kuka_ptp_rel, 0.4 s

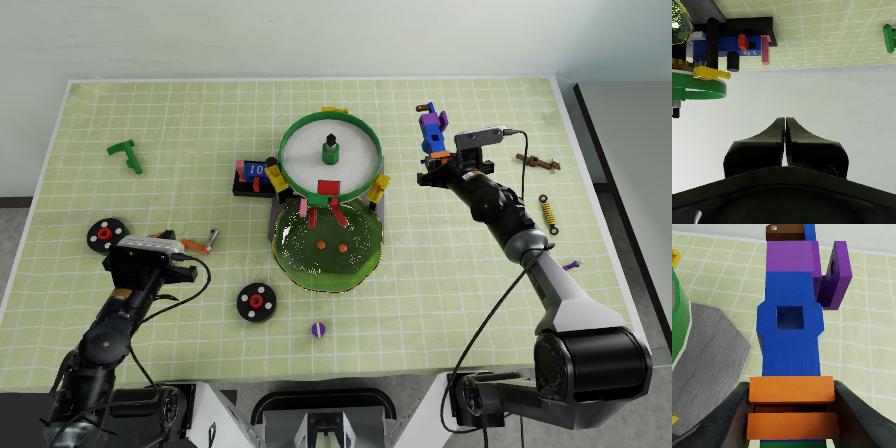R joints 4 87 -54 29 9 -33, 435 -249 190, 78 13 -61, 17 -98 1, 40. L joints 1 42 -22 -52 12 54, 266 260 218, 89 -15 -42, 17 99 0, 0. Camera -3 1 868, 41 -4 -91, -4 -100 3

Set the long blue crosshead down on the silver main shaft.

R: PTP_REL {A1 3.60, A2 1.45, A3 -5.38, A4 5.50, A5 3.36, A6 -6.17}
R: GRIP(0.0)
